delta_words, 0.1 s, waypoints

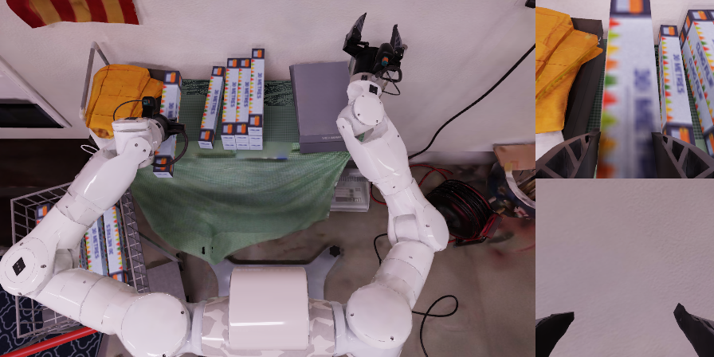R 272 644 671, 25 -16 95, 94 29 -20, 88. L -287 834 512, 0 74 67, 100 0 -1, 37. Camera 1024, 0 93 38, 100 0 0

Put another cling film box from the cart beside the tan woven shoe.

L right 7 up 1 away 26 tipaway 3 close 37
